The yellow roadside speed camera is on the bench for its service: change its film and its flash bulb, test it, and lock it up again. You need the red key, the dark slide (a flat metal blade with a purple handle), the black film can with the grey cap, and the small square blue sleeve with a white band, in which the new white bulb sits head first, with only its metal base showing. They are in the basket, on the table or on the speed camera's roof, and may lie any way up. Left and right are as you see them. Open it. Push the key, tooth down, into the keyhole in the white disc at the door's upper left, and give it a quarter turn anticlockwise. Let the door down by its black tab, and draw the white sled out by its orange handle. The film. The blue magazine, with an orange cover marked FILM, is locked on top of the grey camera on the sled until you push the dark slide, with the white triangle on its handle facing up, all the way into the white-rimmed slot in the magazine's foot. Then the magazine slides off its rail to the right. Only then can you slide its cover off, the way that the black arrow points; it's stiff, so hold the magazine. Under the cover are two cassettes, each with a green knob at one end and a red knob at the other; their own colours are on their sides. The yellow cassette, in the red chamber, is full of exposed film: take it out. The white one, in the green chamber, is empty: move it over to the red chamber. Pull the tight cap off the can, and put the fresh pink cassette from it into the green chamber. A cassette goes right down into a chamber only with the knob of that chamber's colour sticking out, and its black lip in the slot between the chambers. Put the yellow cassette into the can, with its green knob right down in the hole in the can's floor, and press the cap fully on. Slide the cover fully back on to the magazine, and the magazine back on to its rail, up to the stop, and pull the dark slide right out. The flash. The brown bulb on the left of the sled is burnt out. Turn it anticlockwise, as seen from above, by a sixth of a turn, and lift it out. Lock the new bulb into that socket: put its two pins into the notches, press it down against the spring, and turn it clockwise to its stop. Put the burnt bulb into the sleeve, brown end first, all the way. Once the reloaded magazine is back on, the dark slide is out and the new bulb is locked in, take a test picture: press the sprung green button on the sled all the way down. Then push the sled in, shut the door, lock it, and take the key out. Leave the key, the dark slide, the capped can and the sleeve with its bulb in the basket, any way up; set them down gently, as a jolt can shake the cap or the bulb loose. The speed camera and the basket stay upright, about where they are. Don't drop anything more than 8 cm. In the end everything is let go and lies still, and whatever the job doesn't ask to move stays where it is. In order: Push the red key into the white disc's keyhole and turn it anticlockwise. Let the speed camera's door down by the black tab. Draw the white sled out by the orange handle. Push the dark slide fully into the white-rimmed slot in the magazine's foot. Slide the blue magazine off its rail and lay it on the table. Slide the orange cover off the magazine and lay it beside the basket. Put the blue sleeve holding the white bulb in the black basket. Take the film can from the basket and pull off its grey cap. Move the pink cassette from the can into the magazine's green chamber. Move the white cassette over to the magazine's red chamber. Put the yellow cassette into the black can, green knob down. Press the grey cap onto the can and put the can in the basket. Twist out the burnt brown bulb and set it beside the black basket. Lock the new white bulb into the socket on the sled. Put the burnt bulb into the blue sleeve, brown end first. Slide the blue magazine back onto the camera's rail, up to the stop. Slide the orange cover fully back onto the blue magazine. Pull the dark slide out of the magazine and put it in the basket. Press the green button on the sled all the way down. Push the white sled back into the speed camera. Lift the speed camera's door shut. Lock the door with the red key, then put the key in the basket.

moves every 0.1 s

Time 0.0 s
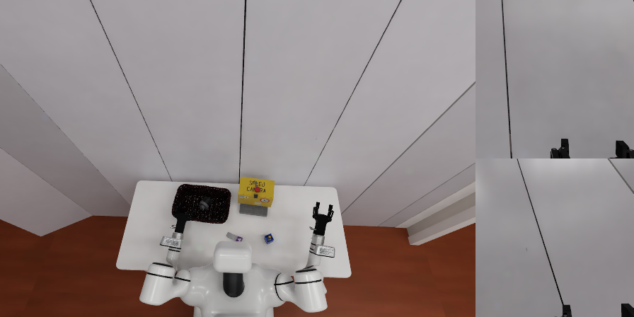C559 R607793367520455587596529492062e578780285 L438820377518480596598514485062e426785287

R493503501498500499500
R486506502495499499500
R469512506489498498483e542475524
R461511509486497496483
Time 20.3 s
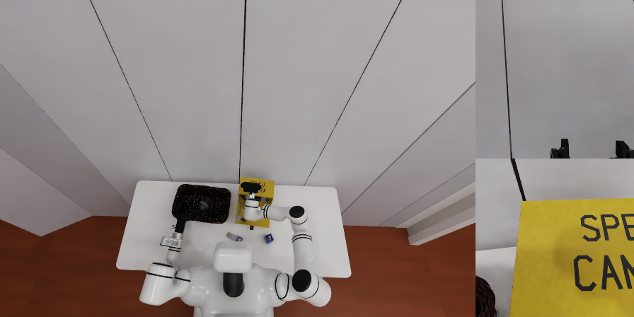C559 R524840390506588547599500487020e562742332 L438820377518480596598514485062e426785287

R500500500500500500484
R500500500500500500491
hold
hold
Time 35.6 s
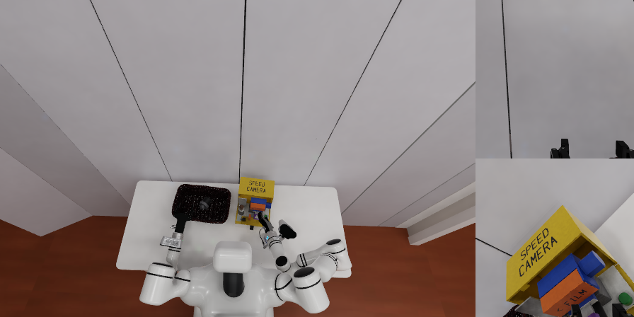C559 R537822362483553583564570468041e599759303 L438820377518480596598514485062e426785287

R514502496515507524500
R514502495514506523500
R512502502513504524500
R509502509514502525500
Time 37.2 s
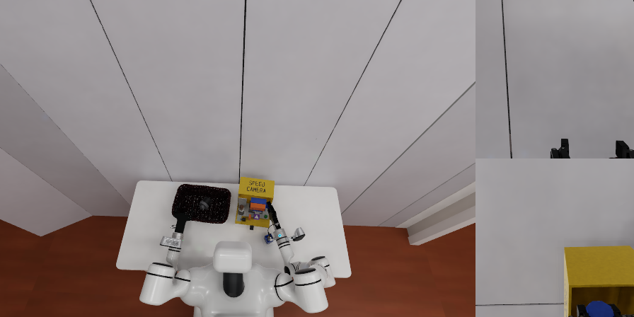C559 R544823380471500596500600500028e586774292 L438820377518480596598514485062e426785287

R500500500500500500473
R500500501500500500473
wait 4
R503500500
R505500500
R505500500
R507500499
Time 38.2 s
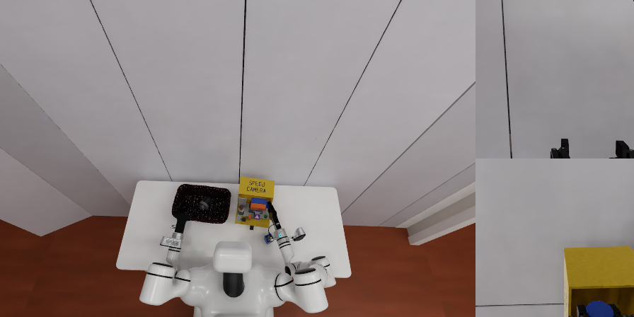C559 R545823380470500596500600500028e586774292 L438820377518480596598514485062e426785287

R509500499
R508500499
R506500499
R504500499
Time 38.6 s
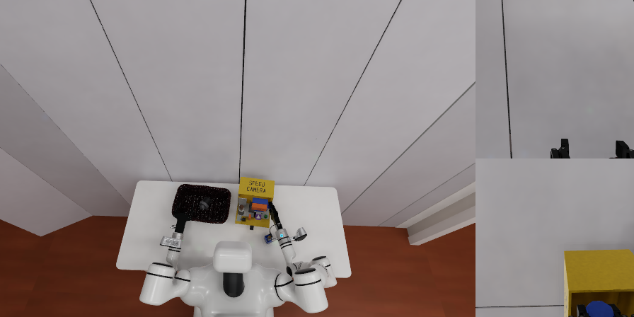C559 R546823379471500596500600500028e587774292 L438820377518480596598514485062e426785287

R503500500
hold
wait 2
R508500499 L503501499498502502500
R516500498 L506502498495503503500
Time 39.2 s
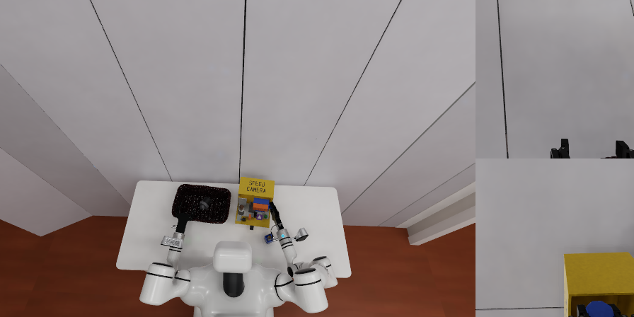C559 R549823379471500596500600500028e588773292 L440820377520482596597515483062e421782287

R526500498 L508504494490507507492
R531500497 L512506492486510511492
R526500498 L513506490483513514494
R518499498 L515507490481515515500
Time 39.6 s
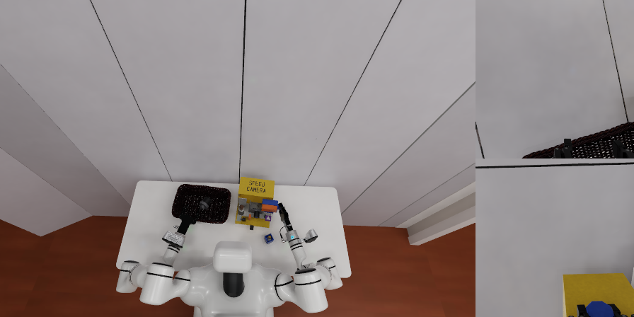C559 R560824378471501596500600499028e593770291 L449823373536507593590524463054e399769289

R510499485491497502490 L516507491482516515500
R509501472482494503490 L517507491483516514500
R513501466477493502490 L518507491483516514500
R513500465475493502490 L519506491483517514500
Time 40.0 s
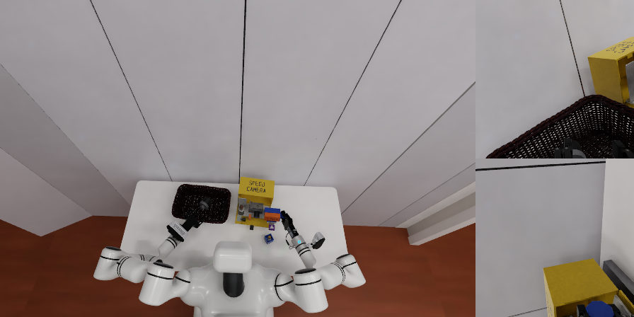C559 R562826365463525590495596472028e607755292 L458826368552537577572529437054e388750298

R500502468474493502490 L520506491484518513500
R490504473474494501490 L520505491484519512500
R473506479473495502490 L522504489485520512500
R464509484473496501490 L523502488486520512500
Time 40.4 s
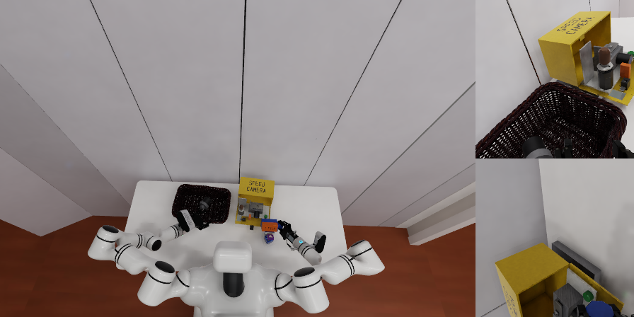C559 R555830353455556570494576435028e613735300 L467829362561562549547521414054e389732311

R456509486473496500490 L526499480486521513500
R455510485472497500490 L529496475488522514500
R452510485472498500490 L530495471488521513500
R451510484473499498490 L530494468488521512500
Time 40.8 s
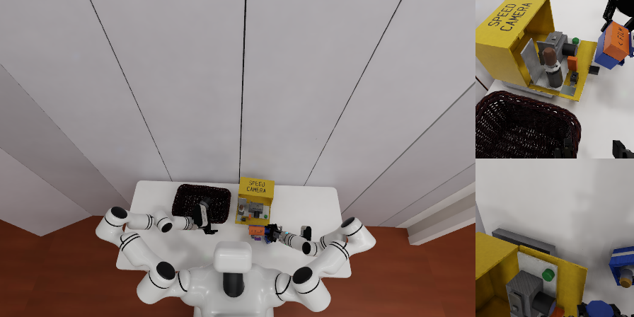C559 R538836347455579541494543410028e602724317 L478828351557580518515511402054e398721323

R449510483473498497490 L527495470490519509500e517498517
R450510482473498497490 L521498473491515507500
R459508485479499497490 L513499483494510505500
R465507485483498497490 L510498490496506502500
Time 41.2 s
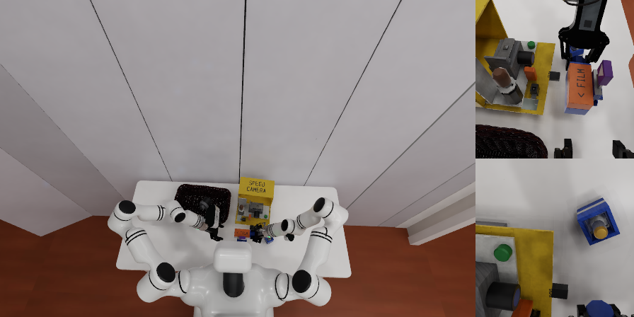C559 R523840343457589515493513401028e582717331 L485827342551586500497502400054e404721328

R477505488488498497490 L504500495498503501500
R484502492492498498490 L502500498
R493502493496499499490
R496500497
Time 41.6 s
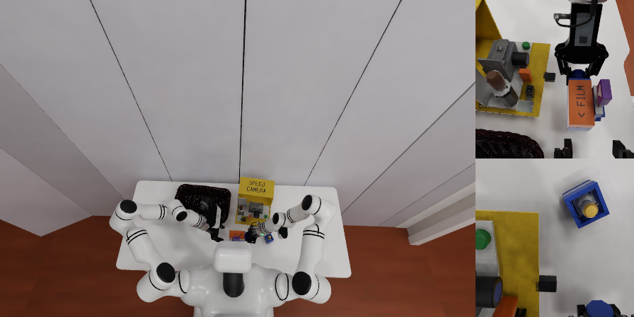C559 R516841340460591503494500400028e572717334 L486827341550587497494500400054e405721329

R499500497
R499499497
R499499498
R499500498
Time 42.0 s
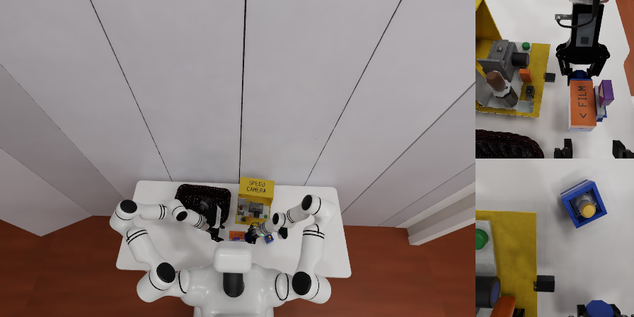C559 R516841340459591503494500400028e572717334 L486826341550587497494500400054e405721329

hold
hold
L506505501
L512510502
L518515501
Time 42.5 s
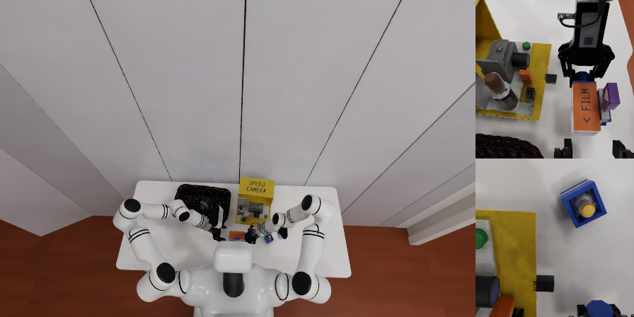C559 R516842340459591502494500400028e572717334 L489829341550587497495500400054e408723331

L520518501500500499500
L517517500
L513517498
L507510498
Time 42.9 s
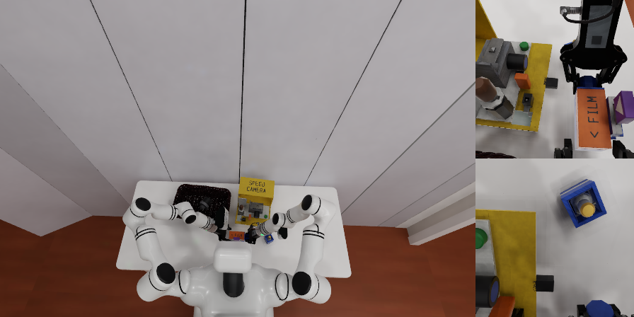C559 R516842340459591502494500400028e572717334 L494836342550586497495500400054e414728334

L503502499
L500500501500500500460
L500500500500500500460
L500500499500500500460
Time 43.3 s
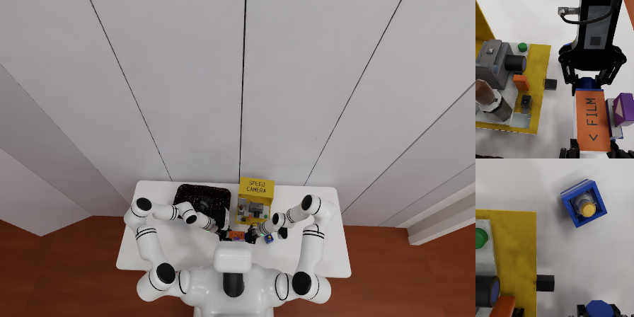C559 R516842340459591502494500400028e572717334 L495836341551586497494500400039e415729334

L500500500500500500462
L500500500500500500462
L500500500500500500462
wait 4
L495500500
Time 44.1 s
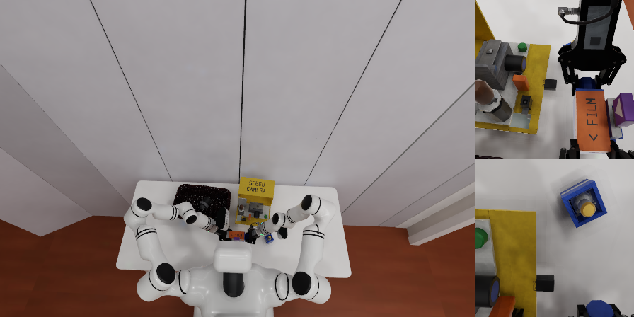C559 R516841340459591502494500400028e572717334 L495836341551586497494500400039e414729334

L491500500
L481501500
R502500500 L473502500
R502501500 L466502500
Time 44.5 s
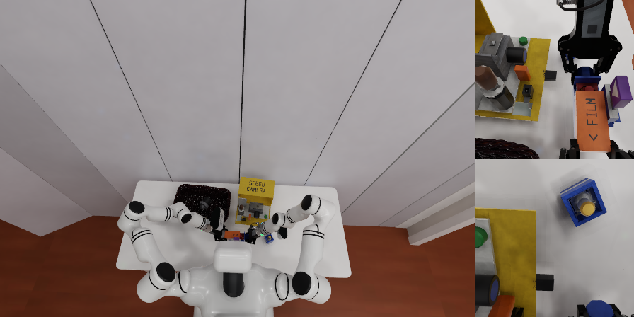C559 R516841340459591502494500400028e572717334 L488836342551586497493501400039e408730330

L465502500
L464502500
L467501500
L475501500
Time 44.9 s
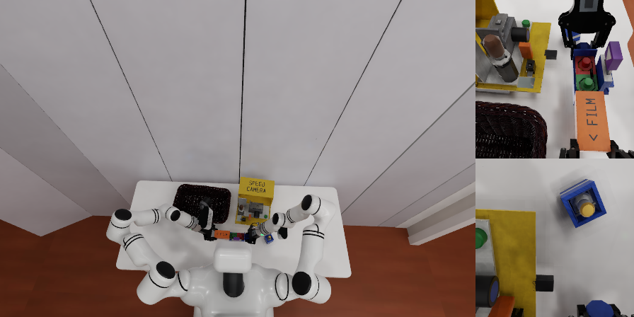C559 R516841340460591502494500400028e572717334 L477836342551586497493501400039e399731324

L483501500
L493500500
L497501500
hold
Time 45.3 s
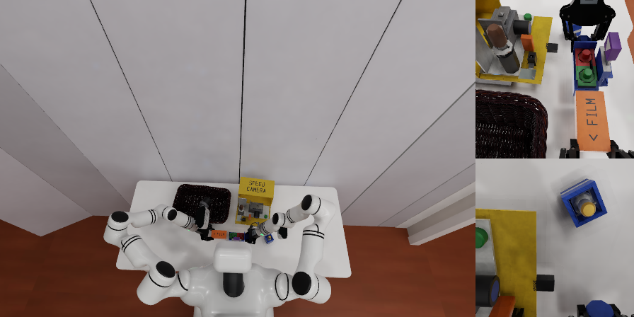C559 R516841340459591502494500400028e572718334 L473836343551586497494500400039e397731321

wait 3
R500515498 L496505496
R499530497 L493510492
R500532495 L486522483
R499526495 L480530476
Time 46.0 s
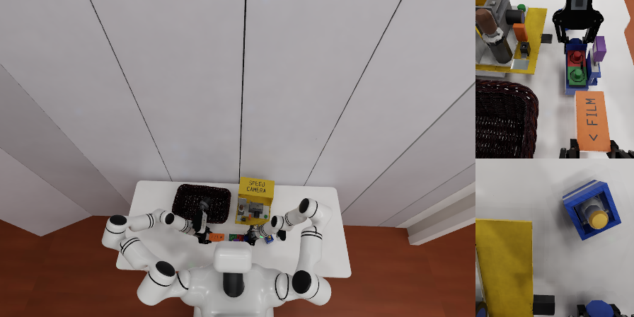C559 R516851340460591503494501400028e571726334 L469842338551586497494501400039e395734318

R500515496 L480533476
R500508496 L486530483
R500503499 L494524491
L500520496
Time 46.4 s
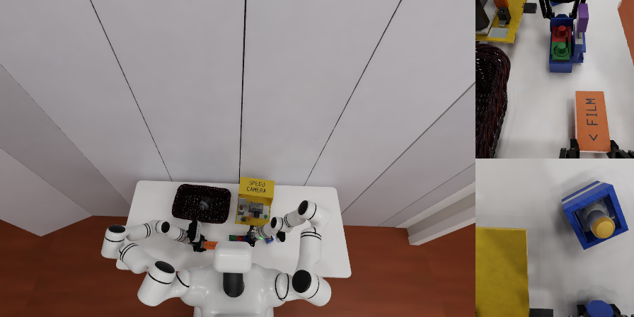C559 R516854340459591503494500400028e571730334 L463853333550586497494500400039e392742312

R500500498 L503512499
R500500498 L503507498
L501503500
hold
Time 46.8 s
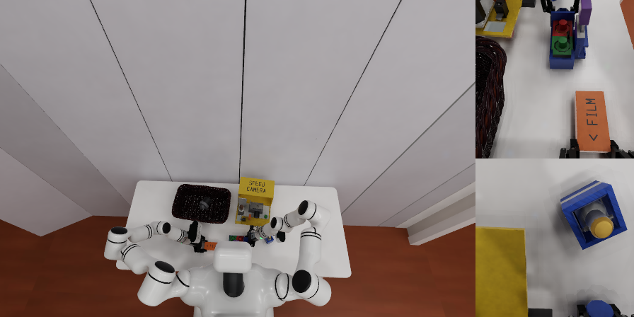C559 R516854339459591503494500400028e571730334 L463857333550586497494500400039e393746312

hold
hold
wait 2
R500501500500500501514 L501500500500500501517
R500501500500500501513 L501500500500500501517
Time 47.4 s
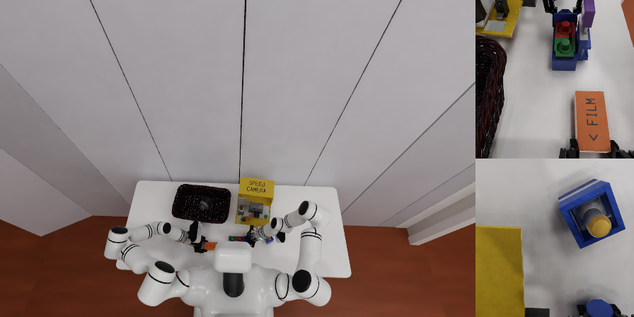C559 R515855339459591502495500400033e572730334 L463857332550586497495499400046e394745312

R502500502500500500511 L500499500501501500515
R501500502
hold
hold
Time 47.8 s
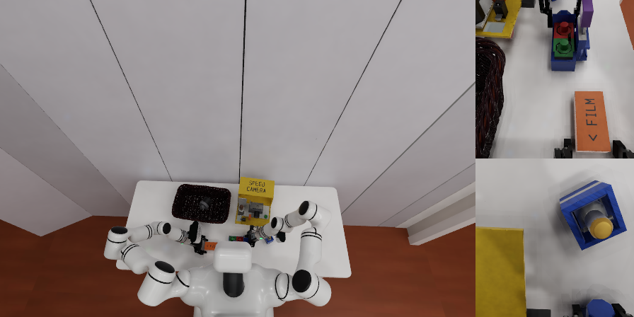C559 R516855339459591502495500400040e572730334 L463857332550586497494500400055e394745312

hold
R503493500
R506487499
R512478501502499500500 L496494500
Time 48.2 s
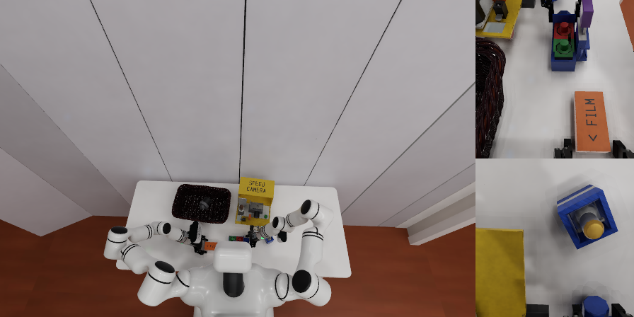C559 R517851338459591502495500400040e575727333 L463856332550586497494500400055e393744312

R516472501503498501500 L493488500
R519481500512488502521 L499478504500498501496
R519493499521479503521 L506470506499497501500
R520500492523477502513 L526465517501496501500
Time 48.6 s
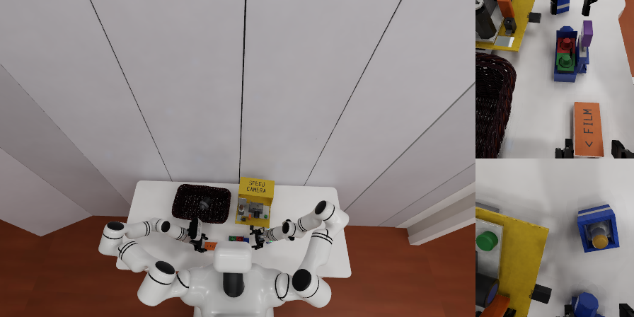C559 R524845337455589511518522404059e586724329 L465847333549587498500497400052e394735316

R520500492524476502500 L539467520501493501500
R520500491524476500500 L551463524504496500500
R521501492525478499500 L549464524504496500500
R511501495514488500500 L534475516505501499500
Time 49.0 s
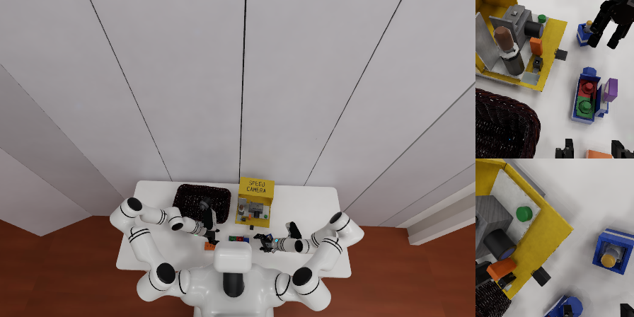C559 R531845334450583524547550427060e598729321 L481835339548588503513497401052e408720331

R513501494514488499500 L535479511504501500500
R516500494524480497500e512512487 L541480510500494501500
R522502489526479495500e512516485 L553486509503496500500
R515500491527478495500 L549501501501494501500
